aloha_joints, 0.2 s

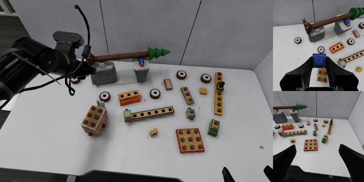R joints -4 0 -25 14 57 -14, 118 -274 240, 90 13 -42, 13 -99 -2, 100. L joints -19 82 -76 9 55 -17, 367 212 273, 55 -5 -83, -8 -100 1, 30. Camera 13 -10 697, 57 6 -82, 11 -99 0
[-0.329, 1.428, -1.334, 0.166, 0.964, -0.305, 0.30, -0.078, 0.007, -0.431, 0.251, 0.990, -0.252, 1.00]

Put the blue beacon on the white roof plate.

[-0.374, 1.372, -1.228, 0.174, 0.910, -0.330, 0.00, -0.078, 0.007, -0.431, 0.251, 0.990, -0.252, 1.00]
